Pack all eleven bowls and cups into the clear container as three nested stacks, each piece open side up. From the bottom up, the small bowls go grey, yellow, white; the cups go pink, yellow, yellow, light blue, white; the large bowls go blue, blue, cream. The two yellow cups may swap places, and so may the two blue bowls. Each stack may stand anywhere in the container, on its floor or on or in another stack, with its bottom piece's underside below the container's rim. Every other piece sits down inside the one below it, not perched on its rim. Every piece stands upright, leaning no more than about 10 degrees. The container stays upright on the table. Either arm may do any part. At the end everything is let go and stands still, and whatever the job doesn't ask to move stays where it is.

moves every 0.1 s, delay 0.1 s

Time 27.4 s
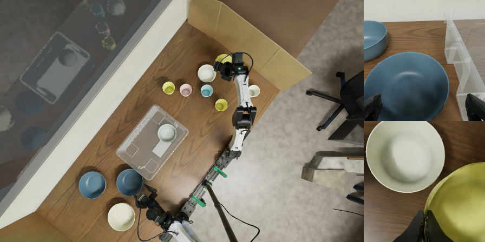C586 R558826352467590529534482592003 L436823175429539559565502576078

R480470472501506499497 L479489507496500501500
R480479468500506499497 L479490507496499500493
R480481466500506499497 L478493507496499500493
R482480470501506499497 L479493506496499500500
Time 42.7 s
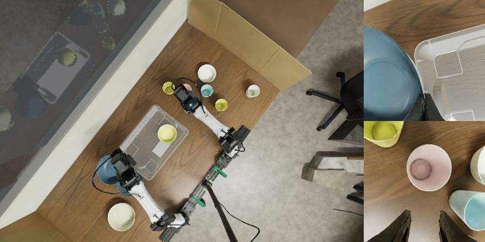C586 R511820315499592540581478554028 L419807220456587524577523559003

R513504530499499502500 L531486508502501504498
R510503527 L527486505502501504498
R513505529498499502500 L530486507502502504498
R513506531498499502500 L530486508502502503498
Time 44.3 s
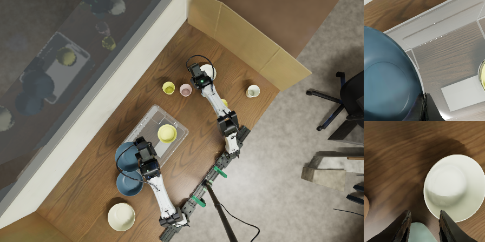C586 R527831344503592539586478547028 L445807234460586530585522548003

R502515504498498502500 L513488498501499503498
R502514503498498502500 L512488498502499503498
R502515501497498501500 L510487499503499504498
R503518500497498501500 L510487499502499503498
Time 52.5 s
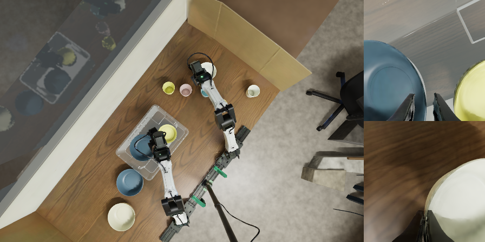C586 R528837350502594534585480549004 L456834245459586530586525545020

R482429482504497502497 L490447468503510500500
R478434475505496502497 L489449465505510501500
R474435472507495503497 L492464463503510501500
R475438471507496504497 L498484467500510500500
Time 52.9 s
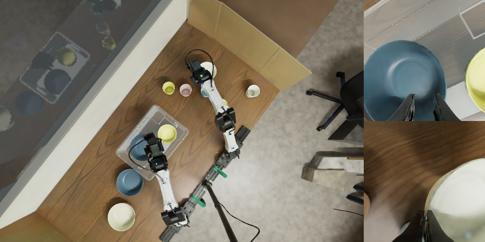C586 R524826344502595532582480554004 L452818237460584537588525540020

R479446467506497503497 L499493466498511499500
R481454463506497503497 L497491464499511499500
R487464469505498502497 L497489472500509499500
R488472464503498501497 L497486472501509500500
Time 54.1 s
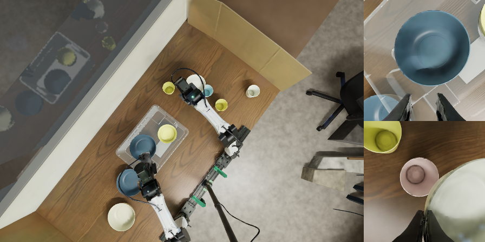C586 R507811315495594535574480565004 L445810212470585544595525517026

R489488467503499501497 L501494472500510499500
R488488464503498501497 L502495469500512498500
R494489471 L503497474500509498500
R489488468503498502497 L502495474501510499500
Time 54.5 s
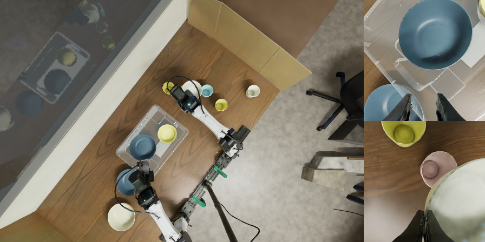C586 R502811307493594534571480568004 L442807205473585546596525511026

R488488465503498502497 L503495470501512499500
R487489460502498501497 L501494463501513498500
R483489455502497501497 L501493461501514499500
R485490455502497501497 L502497462502516499500
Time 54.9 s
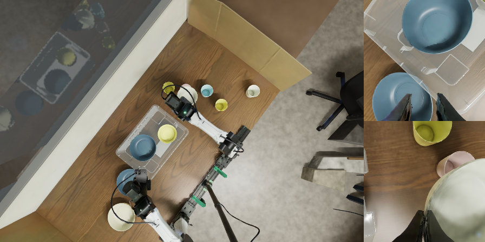C586 R495810297491593534567480572004 L440805194478586546597523502026

R487491456502498501497 L502500462503517500500
R489491457502498501497 L504509465503517500500
R489491457502498501497 L505516470502516500500
R489491457502498500497 L508526478502514499500
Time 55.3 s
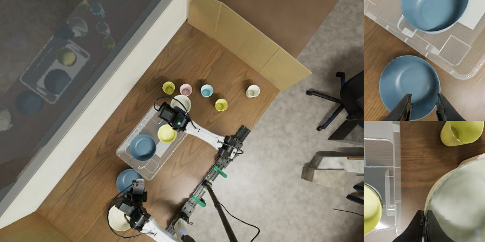C586 R486811282488593534562480576004 L437807181484586549597524490026

R489491458502498500497 L508531483502512499500
R487490459503498501497 L509535490503509499500
R484489461503498502497 L508535494503507499500
R489489475503500503497 L510525496503504498500
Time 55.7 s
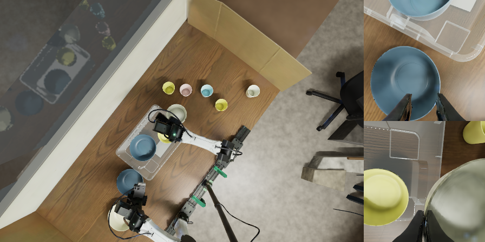C586 R482810269487594533557480580004 L437817178487585550595524483026

R490491479502500502497 L510523497502503498500
R491495479502500501497 L508523498502501498500
R489496479 L509526497502501497500
R492497482502500500497 L509520497502501496500
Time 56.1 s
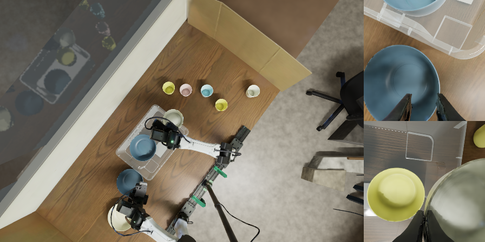C586 R477809262485593533555480581004 L437823178487585551595526481026

R495497486502500500497 L509518497501501496500
R496496488 L508518498501500496500
R496495488 L509520498501500496500
R495496487502500500497 L509520497501500495500
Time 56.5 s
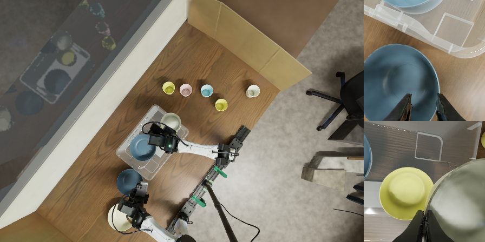C586 R475809259484593533554480582004 L437826178487585552594527481026

R497497489 L509518497501500495500
R497497490502500500497 L509518497501500495500
R498496490 L509517497501500496500
R497496490502500501497 L509517497501500496500
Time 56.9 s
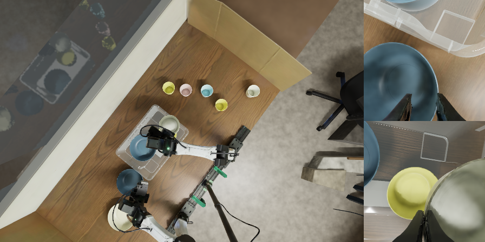C586 R473809256484593532553480583004 L437828178487585552595526481026

R498496492 L509514497501500496500
R500496495 L509512497501500495500
R500496497 L509511497501500495500
R500496497 L509510497501500496500
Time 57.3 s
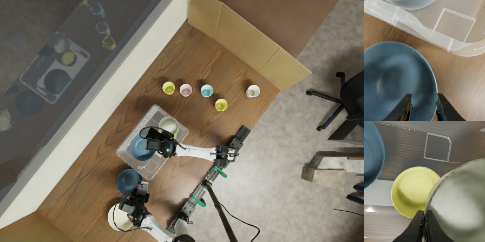C586 R473809254484593532553480583004 L437830178487585552595526481026

R500496497 L509509497501500496500
R500496497 L508509497501500496500
R501497498 L507506498501500497500
R501497500 L504503500
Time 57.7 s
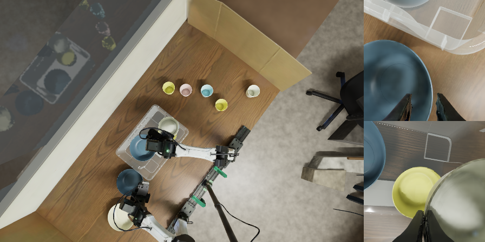C586 R473809254484593534553480582004 L439832177490585552595523481026

R501497500 L502501500
R501498500
R501498500
R501498500
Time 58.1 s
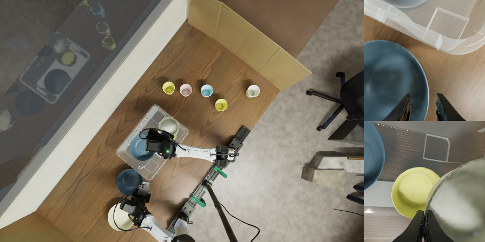C586 R473809254484593534553479582004 L439832177491585552595523481026

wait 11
R497504490 L499504500
R493510480 L498508499
R492521476 L498514498
R493533479 L499518498
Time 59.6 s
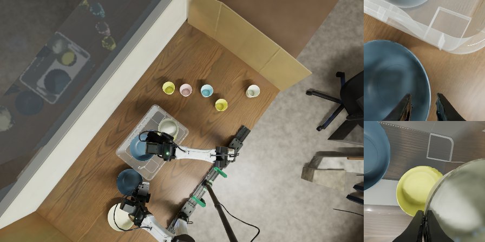C586 R470809249480592534552481583004 L438833177489584553595525482026

R499546487500502497497 L501522498
R504552493500503495497 L502523498
R505554496501502495497 L502521498
R506553498501502495497 L502518499
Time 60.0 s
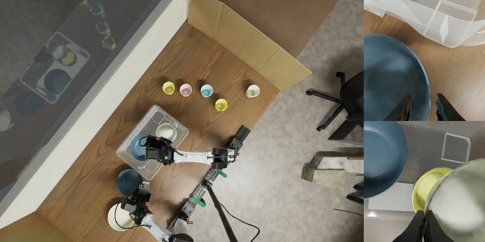C586 R468820245479592534553482583004 L438839177488584553595525482026

R507543499501502494497 L502514499
R508540500500502494497 L502511500
R506540500500501495497 L502510500
R508542500500501494497 L502510500
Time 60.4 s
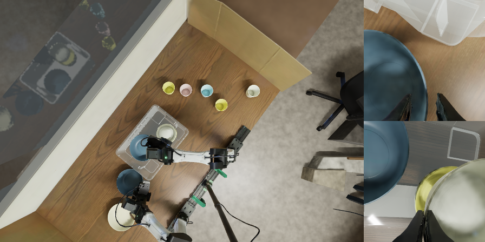C586 R468828245478591534554482583004 L438842177488584553595525482026

R509540500500501493497 L502510499
R509533500500501493497 L502508499
R508531500500501493497 L502507500
R507530500500501494497 L501507500
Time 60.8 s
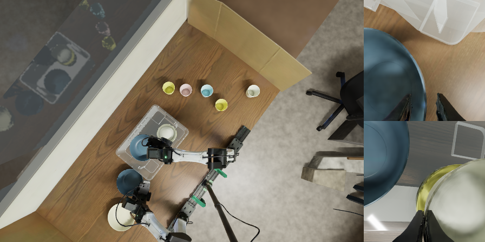C586 R468831245479592534553482583004 L438842177489584553595525482026

R507532500500501494497 L501508500
R508532500500501494497 L502509500
R507529500500501494497 L501508500
R506526500500501494497 L501506501
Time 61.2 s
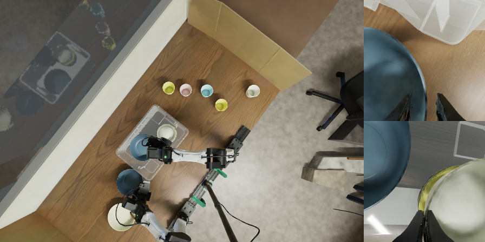C586 R468833245479592534553482583004 L438843177489584553595524482026

R505525500500501494497 L500505501
R503523500500501494497 L499505502
R503521500500501495497 L498504502
R502518500500501496497 L498503502
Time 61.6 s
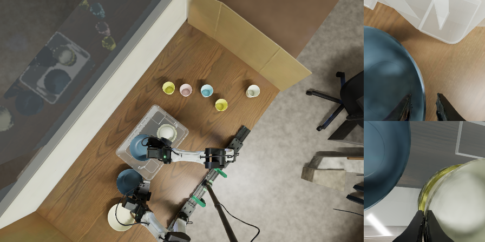C586 R468836245481592534553481583004 L438844177489584553595524482026

R502516500501501497497 L498502502
R502515500501501497497 L498502502
R502515500500501497497 L498502502
R502515500500501497497 L498500502
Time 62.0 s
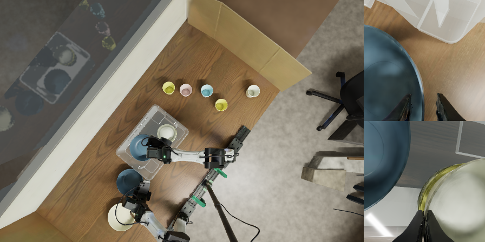C586 R468836245481592534553480582004 L438845177490585552596522481026

R502514500500501497497 L497498502
R502510500 L497497502
R502505500 L497497502
R501502500 L497497502
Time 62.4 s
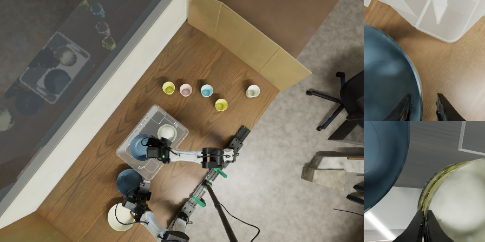C586 R469839245483593534554479582004 L438845177490585552596522481026

R501502500 L498497502
R501502500
R501502500
R501502500
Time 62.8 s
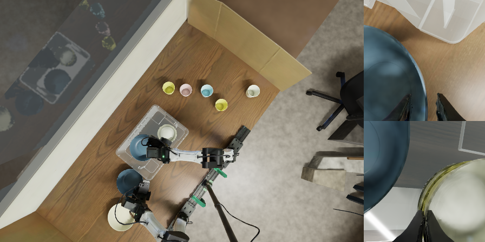C586 R468839245483592534554479582004 L438845177490585552595523481026

R501502500
R501502500
R501502500
R501502500
R501501500
R502501500
R502501500
R502501500
R501501500
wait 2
R501501500500500499517 L500500500500499500474
R501501500500500499517 L500500500500499500474
R501501500500500499512 L500500500500500500493
hold
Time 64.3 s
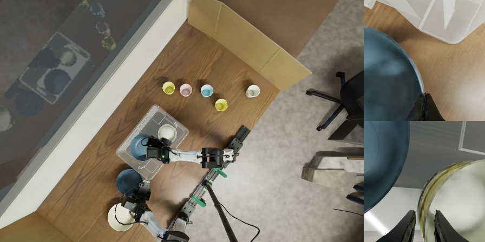C586 R469840245484593534553479582020 L438845177490585552595523481003

R500498500
R500497500
R492484500
R485471500
R479470500500500505500
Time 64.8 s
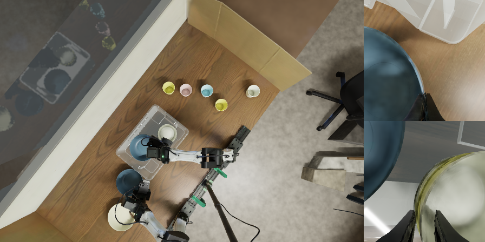C586 R470838245490593534552476582020 L438845177490585552595523481003

R481463504500500507500 L497494501
R492459507500500505500 L495488502
R492451510500500506500 L491483505
R497447521500501509500 L491471505
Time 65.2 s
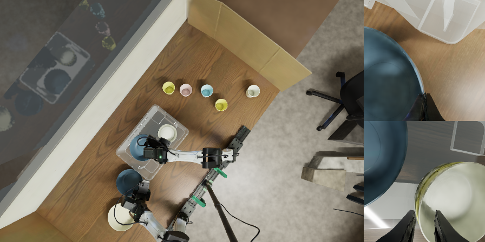C586 R468830245489593534552476582020 L437842177491585552596522481003

R504444534500503510500 L493461503
R512449541499503511507 L494453503
R514453539499502512507 L493446504502500505498
R511464525499500511500 L493455504503500506498
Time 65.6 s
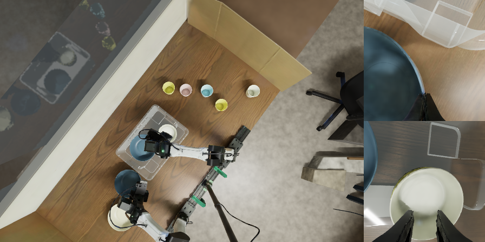C586 R472820257487593535558478579026 L437831178494586550597518481003

R515478523498499508512 L495457505503499506498
R516486525498500507512 L499456504502499504498
R514487522498500506506 L498462504502499504498
R513485525499500507512 L498458510502498505498
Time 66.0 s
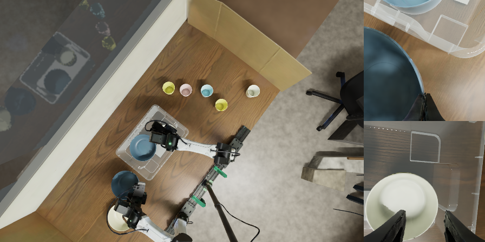C586 R478818265485592535561481577038 L435820178492586551596520482003

R512485526499499508512 L502457513501497504498
R511486522499499507506 L503464512501497504498
R512486524499500507512 L503465517501494504498
R511486526499500508512 L507467520500492503498
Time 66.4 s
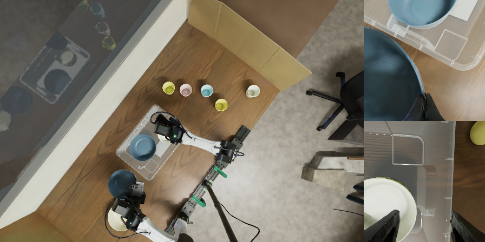C586 R482818273483592535563483576055 L436810182491585552597520484003

R510486522499500507506 L506472518500492503498
R511486525499500507512 L507476520500490503498
R511487527499499508512 L510479522499488502498
R515487534499500509518 L513480528499487502498
